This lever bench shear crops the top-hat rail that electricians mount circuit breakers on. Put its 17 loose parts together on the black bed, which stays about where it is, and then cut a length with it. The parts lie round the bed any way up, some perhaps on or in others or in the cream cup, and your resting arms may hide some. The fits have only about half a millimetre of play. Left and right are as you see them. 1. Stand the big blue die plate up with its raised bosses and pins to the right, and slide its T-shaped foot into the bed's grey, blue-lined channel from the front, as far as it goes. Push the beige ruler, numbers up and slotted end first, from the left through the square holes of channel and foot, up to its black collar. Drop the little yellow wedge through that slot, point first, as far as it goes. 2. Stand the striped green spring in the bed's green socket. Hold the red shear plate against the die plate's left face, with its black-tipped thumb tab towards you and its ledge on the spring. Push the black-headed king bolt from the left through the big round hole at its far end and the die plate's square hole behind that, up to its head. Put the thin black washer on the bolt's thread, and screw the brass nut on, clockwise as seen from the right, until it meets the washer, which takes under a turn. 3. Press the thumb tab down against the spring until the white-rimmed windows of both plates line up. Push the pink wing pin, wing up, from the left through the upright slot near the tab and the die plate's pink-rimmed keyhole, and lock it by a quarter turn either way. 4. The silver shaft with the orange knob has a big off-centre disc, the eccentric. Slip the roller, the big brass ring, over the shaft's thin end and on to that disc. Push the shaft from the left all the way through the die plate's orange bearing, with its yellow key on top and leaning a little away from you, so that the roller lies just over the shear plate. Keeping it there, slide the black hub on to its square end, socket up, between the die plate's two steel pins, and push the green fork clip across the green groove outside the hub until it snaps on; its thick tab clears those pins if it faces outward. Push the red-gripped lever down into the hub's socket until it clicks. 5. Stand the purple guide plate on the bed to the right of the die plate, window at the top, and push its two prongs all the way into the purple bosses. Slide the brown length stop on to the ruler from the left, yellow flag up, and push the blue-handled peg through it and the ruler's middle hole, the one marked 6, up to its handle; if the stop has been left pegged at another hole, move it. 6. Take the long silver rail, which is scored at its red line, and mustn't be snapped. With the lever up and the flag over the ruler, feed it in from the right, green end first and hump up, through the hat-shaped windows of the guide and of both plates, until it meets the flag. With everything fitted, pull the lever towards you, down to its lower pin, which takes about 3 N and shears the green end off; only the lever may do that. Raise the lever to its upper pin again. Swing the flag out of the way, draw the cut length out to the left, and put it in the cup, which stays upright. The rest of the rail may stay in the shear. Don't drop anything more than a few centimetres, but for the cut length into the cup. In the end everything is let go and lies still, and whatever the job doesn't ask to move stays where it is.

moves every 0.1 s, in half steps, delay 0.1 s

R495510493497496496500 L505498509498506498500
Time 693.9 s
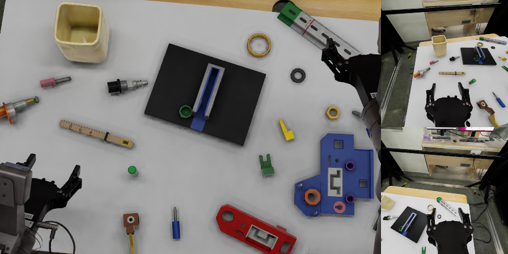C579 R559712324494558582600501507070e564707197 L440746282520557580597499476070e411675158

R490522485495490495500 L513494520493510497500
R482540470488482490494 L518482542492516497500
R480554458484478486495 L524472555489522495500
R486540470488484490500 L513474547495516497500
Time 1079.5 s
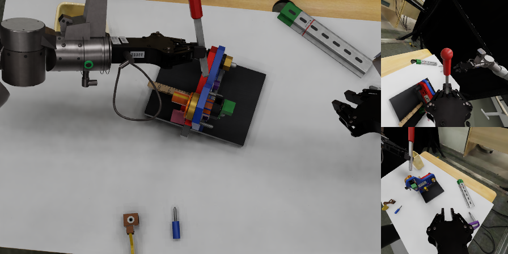C579 R556730306452574547575507565020e619660202 L503718322595527511528426438008e392683250

R480484503515472480500
R479482505515472480500
R474482504513472480500
R475482506515472480500
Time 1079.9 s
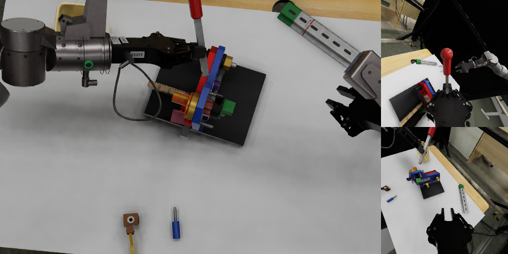C579 R553727306455577545560489579020e619660205 L503718322595527511528426438008e392683250

R473480506515472480500
R470480504515472480500
R469478507516470482500
R467478507514470482500
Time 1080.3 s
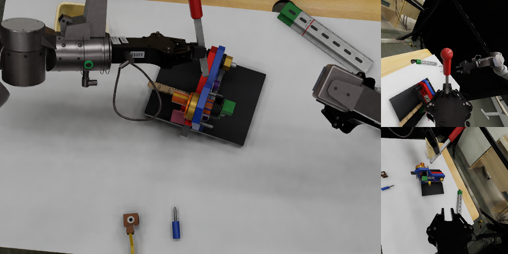C579 R548723307457579545539472588020e618661209 L503718322595527511528426438008e392683250

R467476509515472480500
R465474507515472480500
R465474507515472480500
R463474509515472480500
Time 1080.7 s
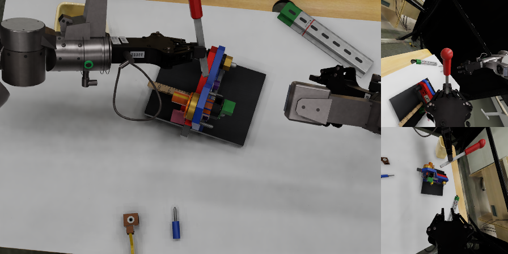C579 R542719308461580545516458589020e617663214 L503718322595527511528426438008e392683250

R463474507515470480500
R463474507515470480500
R463474509515472480500
R461474510516472482500
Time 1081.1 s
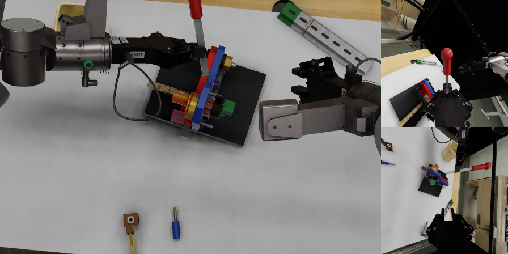C579 R535714310464581546490448585020e615664221 L503718322595527511528426438008e392683250

R461474510516470482500
R463476509515470480500
R463476509515472480505
R461476510515472480505
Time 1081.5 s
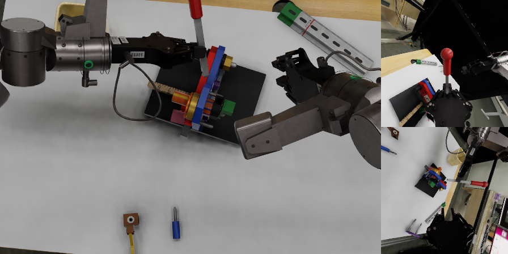C579 R528710312466581547465443574021e612665229 L503718322595527511528426438008e392683250

R463476509515472480500
R463478509515472480500
R465480509515472478500
R465480509515472478500
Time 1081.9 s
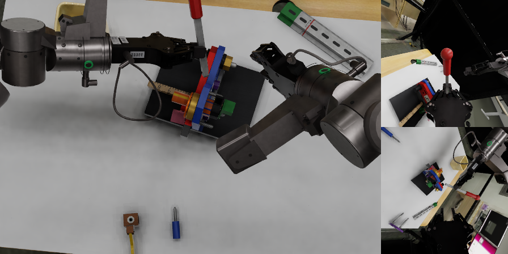C579 R521706313469581549442443558024e608664237 L503718322595527511528426438008e392683250

R467480513515472480500e488470542
R469482512515472480500e490464540
R474482514517472477500
R473484512517472477500
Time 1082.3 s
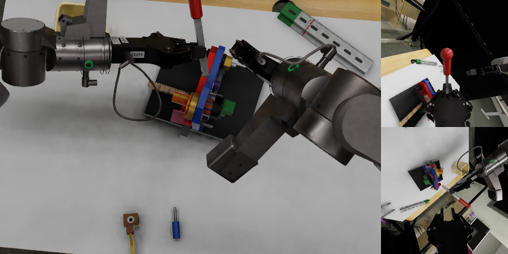C579 R515702315471580552423448537024e605660245 L503718322595527511528426438008e392683250

R473488512515472478500
R475490512515472478500e486466532
R477492511515472480500e490460530
R480490515517472477500
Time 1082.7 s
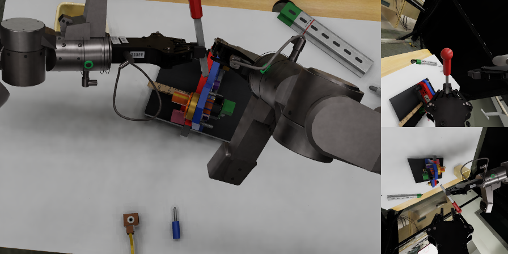C579 R509700317472579555411458514024e602656250 L503718322595527511528426438008e392683250

R482494515517472477500
R481496511515472480500
R485500510515474480500
R486502512515474478500e491468520
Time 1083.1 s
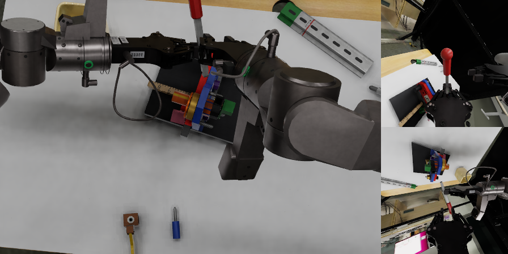C579 R506699320472576558404472491024e600651254 L503718322595527511528426438008e392683250

R488506512515472478500e490466518
R494504515517472477500
R496508513510484486500
R495510511503494495500
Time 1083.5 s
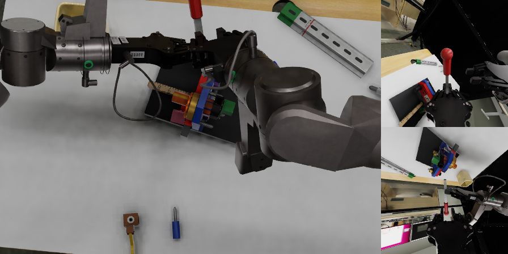C579 R504701322472574561405487472024e598647257 L503718322595527511528426438008e392683250

R497512510502496498500
R497512510
R497514508501498496500
R497512507
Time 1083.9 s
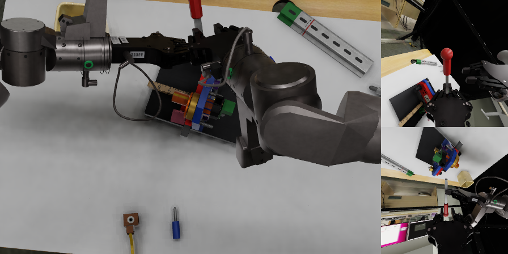C579 R503702324472574561405489470024e597647258 L503718322595527511528426438008e392683250

R498508502
hold
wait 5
R497510508
R494520517
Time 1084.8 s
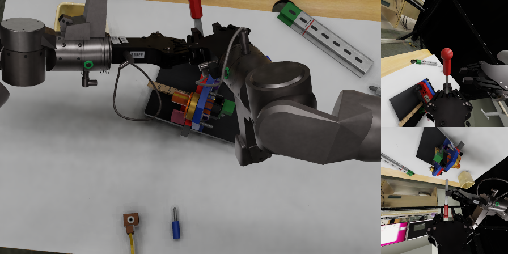C579 R502704325472574561405489470024e596648259 L503718322595527511528426438008e392683250

R496516513
R495514511
R494514513
R495516511
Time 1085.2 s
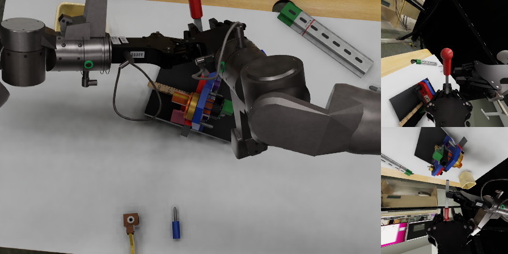C579 R501707328472574561405489470024e595649260 L503718322595527511528426438008e392683250

R497510507
R497508507
R497508508
R497510508
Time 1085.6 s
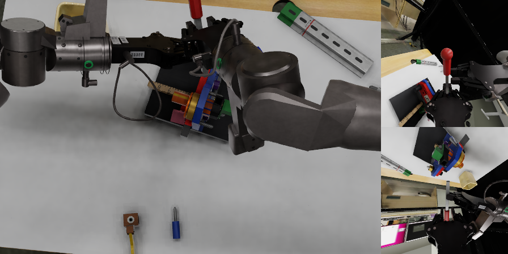C579 R501709329472574561405489470024e593650260 L503718322595527511528426438008e392683250

R495512509
R497510507
R499504504500500502476
R500500502500500502476
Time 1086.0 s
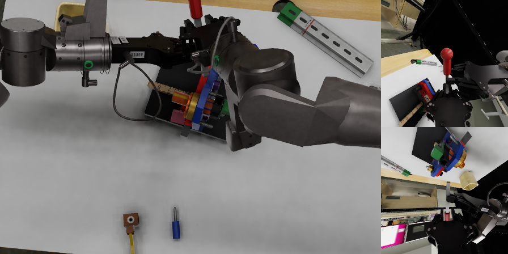C579 R500711331472574561405489470014e592651261 L503718322595527511528427438008e392683250

R500500502500500500487
R500498502500500500491
R500498502500502500491
R500498500500502500491
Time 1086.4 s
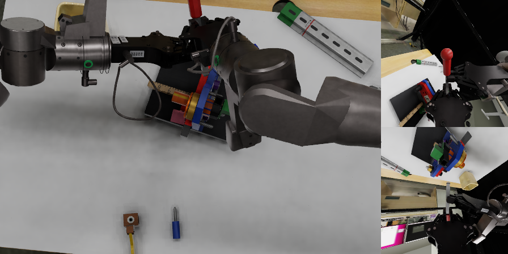C579 R500711331472574561405489470010e592651261 L502718323595527511528427438008e392683250

hold
hold
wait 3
L500500498500500500514
L500500498500500500511
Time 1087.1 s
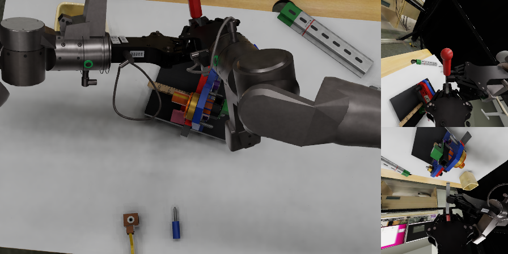C579 R500711331472574561405489470009e592651261 L503717322596527511528427438009e392683250

L500500500500500500509
hold
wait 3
L480496499
L461490495
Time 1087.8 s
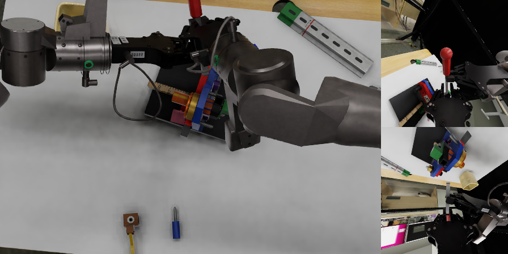C579 R500711331472574561405489470010e592651261 L502717322596527511528426438018e390682249

L451488497
L451486497
L478494487500498502500
L505502479501496504500
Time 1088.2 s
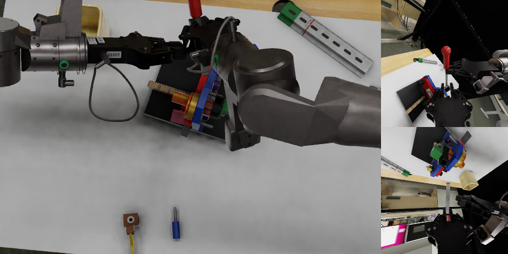C579 R500711331472574561405489470010e592651261 L493715321595528512530427439018e386680246

L531506459501490506500
L539506446501484508500
L529502451499492504500
L525504450497490505500
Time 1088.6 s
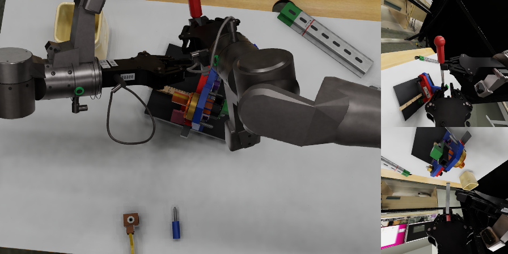C579 R500711331472574561405489470010e592651261 L500717312593532519537428441018e384681240

L523512448497480507500
L531510431495482505500e500524445
R500498500503494506491 L523522432491482505500e504526443
R502498500507490509491 L519526435490478503500
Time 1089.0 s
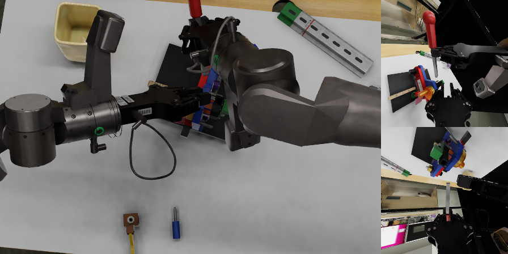C579 R499710331469573561406487468010e593651260 L504720302587538532550429450018e383684232

R508502499507492507491 L514526441490480503500
R507502491510486511491 L508532440488482502500
R508496487514480516491 L502540441486480504500
R514502488510486511491 L501534451486486504500
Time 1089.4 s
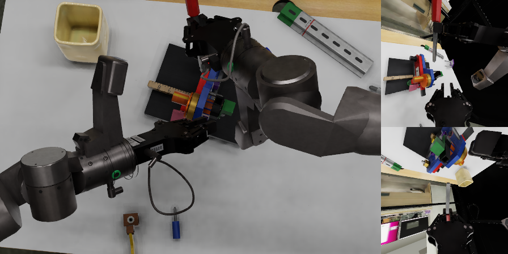C579 R499709330456564563412482456010e600651254 L504728292579544542559428464018e384688223

R518500481510484513491 L500526458488488502500
R515488476517478520491 L493530463488484502500
R528492468517478520491 L497522468490490501500
R527492464517476520491 L502506486
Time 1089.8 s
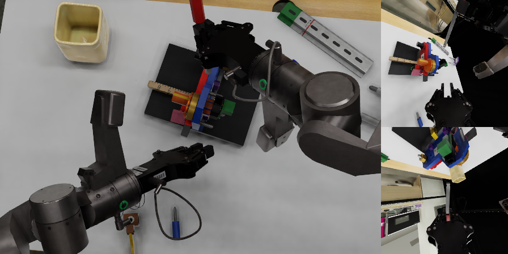C579 R501705326439549562423478441010e608651245 L504733284575549545563426476018e385689217

R527492464517476520491
R529492464517476520491
R529496465517476520491
R529500465517476520491
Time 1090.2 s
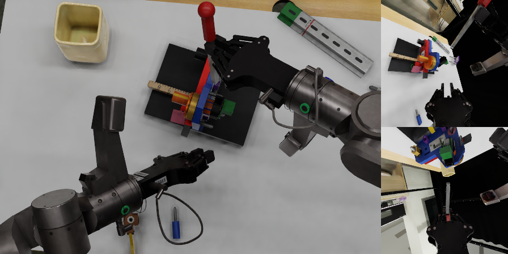C579 R505701318421529553440476423010e614651235 L504733284575549545563426476018e385689216

R526504468517476520491
R524508472517478520491
R516512486508488511491
R510520486507486509491
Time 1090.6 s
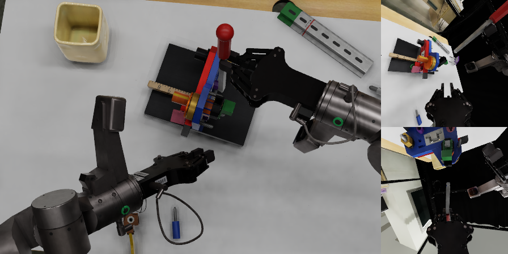C579 R509701313411513543455479413010e615654232 L504733284575549545563426476018e385689216

R503512481514478516491
R507516491510486511491
R504520497505494505491
R499514496503496506491
